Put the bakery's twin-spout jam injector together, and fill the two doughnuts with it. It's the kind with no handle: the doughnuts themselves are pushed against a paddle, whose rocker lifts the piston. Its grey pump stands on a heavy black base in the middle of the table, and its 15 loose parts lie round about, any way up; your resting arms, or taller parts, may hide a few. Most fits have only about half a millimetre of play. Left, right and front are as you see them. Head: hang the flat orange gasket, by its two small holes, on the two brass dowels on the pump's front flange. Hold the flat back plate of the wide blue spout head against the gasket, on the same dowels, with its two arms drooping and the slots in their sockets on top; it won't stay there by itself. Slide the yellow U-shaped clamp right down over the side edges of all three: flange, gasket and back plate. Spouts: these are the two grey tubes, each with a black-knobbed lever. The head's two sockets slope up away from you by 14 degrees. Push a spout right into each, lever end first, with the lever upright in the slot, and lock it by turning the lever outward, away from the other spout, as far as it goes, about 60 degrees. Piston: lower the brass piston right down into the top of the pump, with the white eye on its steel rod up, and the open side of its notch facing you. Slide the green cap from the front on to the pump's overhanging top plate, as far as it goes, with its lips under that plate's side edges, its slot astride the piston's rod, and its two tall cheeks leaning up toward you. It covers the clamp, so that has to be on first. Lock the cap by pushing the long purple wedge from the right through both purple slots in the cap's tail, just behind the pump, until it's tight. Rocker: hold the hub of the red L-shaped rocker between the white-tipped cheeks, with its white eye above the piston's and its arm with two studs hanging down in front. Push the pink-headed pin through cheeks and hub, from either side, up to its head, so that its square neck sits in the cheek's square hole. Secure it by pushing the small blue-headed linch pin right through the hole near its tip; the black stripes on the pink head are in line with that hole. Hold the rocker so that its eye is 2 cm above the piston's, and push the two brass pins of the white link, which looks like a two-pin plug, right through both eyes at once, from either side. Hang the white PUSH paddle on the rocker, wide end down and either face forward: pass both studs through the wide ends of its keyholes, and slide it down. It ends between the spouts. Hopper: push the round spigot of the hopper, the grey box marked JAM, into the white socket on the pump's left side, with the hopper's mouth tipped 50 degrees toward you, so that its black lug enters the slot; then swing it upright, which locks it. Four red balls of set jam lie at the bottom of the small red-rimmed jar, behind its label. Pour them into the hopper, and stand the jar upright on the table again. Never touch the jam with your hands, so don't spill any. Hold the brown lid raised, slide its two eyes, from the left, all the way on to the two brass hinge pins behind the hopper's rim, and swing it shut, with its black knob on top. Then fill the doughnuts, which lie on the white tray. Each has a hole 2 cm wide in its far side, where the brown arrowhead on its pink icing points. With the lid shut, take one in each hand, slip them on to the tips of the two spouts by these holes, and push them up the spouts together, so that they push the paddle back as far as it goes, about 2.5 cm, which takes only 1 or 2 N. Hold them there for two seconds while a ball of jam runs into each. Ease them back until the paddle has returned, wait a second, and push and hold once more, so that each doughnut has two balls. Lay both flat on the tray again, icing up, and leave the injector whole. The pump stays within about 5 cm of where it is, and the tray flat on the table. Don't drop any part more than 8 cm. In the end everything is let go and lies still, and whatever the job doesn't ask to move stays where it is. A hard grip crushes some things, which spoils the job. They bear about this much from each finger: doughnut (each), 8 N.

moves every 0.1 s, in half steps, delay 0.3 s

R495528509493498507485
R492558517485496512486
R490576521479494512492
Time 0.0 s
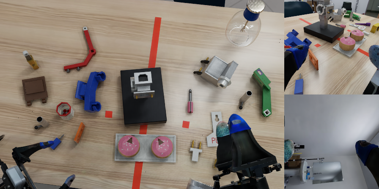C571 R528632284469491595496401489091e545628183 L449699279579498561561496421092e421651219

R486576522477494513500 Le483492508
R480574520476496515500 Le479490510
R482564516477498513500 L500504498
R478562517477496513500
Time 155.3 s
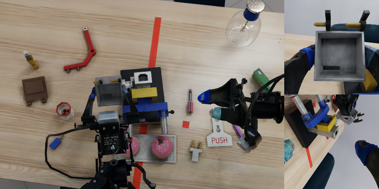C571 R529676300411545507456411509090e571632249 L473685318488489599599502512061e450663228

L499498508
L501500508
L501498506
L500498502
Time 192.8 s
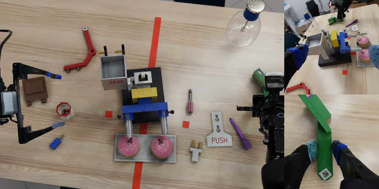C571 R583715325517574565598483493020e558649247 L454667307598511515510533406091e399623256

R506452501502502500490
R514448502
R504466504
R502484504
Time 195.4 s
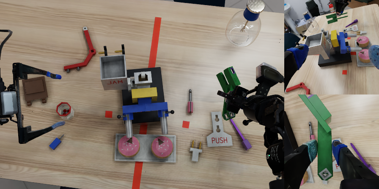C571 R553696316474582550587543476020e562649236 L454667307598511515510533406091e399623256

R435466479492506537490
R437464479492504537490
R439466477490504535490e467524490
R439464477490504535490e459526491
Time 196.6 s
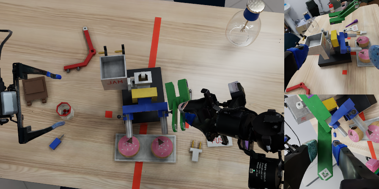C571 R518681302425553540533582453020e547658229 L454667307598511515510533406091e399623256

R463516492488502521490
R470512497490500519490
R472512501490500517490
R472510503492500515490e473504509
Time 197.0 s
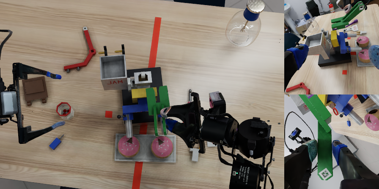C571 R507682299416539537514582444020e537661228 L454667307598511515510533406091e399623256

R476506503495500511490e475504509
R487502508499500506490
R493500513
R494498517
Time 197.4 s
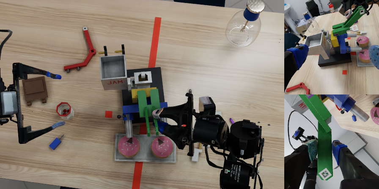C571 R502685298412533535505579439020e534662229 L454667307598511515510533406091e399623256

R493500511
R495502509
R495502507
R493500507
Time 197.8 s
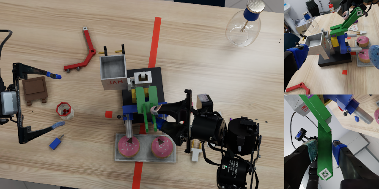C571 R502685300412531536503579439020e533662231 L454667307598511515510533406091e399623256

R492500503
R492500501
R494500501
R494500501
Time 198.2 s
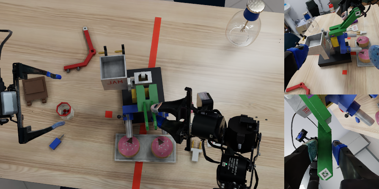C571 R502685302412531536503579439020e533662232 L454667307598511515510533406091e399623256

R494500501
R496500500
hold
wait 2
R498502502
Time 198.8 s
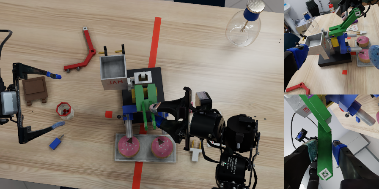C571 R501685302412531535503579439020e532662232 L454667307598511515510533406091e399623256

R496500504
R496500504502500500490
R498500504
R498502504
R498500504
R499500506
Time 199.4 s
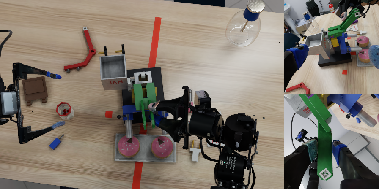C571 R500685302412531536503580439020e532662233 L454667307598511515510533406091e399623256

R499500508
R499500510
R499500510
R499500510
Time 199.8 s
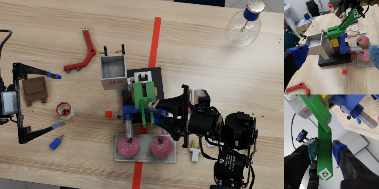C571 R500685303412531536503580440020e532662234 L454667307598511515510533406091e399623256

R499500510
R501502506
hold
hold
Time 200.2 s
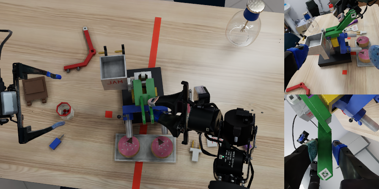C571 R500685305412531536503580440020e532662236 L454667307598511515510533406091e399623256

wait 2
R498502504
R499504508
R499502510
R499502508
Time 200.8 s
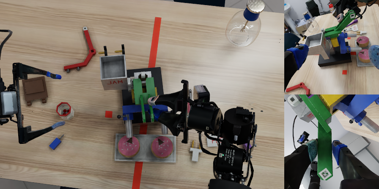C571 R500685306412531536503580440020e532662236 L454667307598511515510533406091e399623256

R499502508
R499502510
R499502510
R499502508
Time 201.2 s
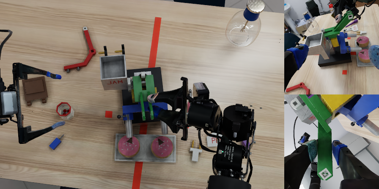C571 R500685308412530536503580440020e532662238 L454667307598511515510533406091e399623256

R498502504
R500502502
hold
hold
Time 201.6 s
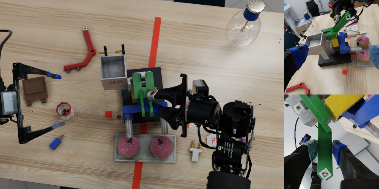C571 R500685310412530536503580440020e532661240 L454667307598511515510533406091e399623256

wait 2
R499502508
R498502516
R498502518
R499502510
R499502508
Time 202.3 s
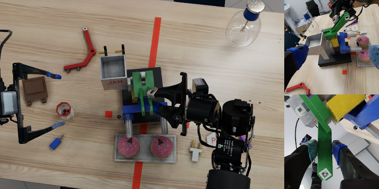C571 R500685311412530536503580440020e532661241 L454667307598511515510533406091e399623256

R499502512
R500502514
R499502512
R499502506
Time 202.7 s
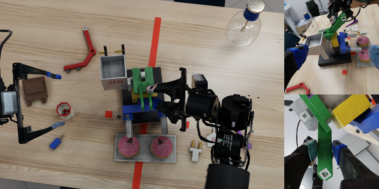C571 R499685313412530536503580440020e532661244 L454667307598511515510533406091e399623256

R500502504
R501502506
R501502506
R500502504
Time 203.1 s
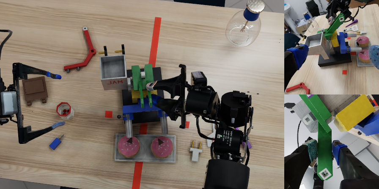C571 R499685315411530535503580439020e532660245 L454667307598511515510533406091e399623256

R500502504
R501502506
R500502504
R500502504
R500502504
R500502504
R500502504
R500502504
R502500502
R504500500500500502490
R504500500498500502526
R504500500498500500526
R502498498500500500518
